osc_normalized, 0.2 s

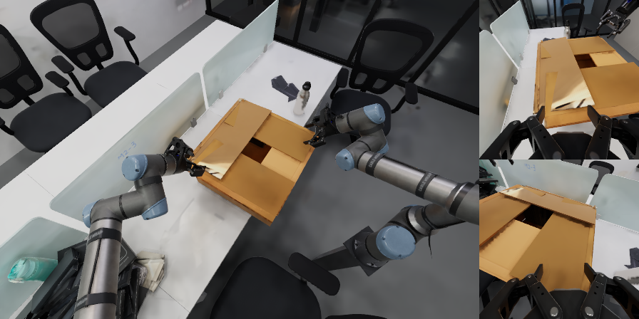R 555 -461 260, 51 43 -74, 74 -65 13, 87. L 646 44 311, 21 -61 -76, -94 -33 1, 87. Camera 172 115 1107, 43 -25 -87, -50 -87 0

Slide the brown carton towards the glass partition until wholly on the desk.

[-0.342, 0.174, -0.090, 0.027, 0.070, -0.092, -1.00, 0.000, 0.000, 0.000, 0.000, 0.000, 0.000, -1.00]
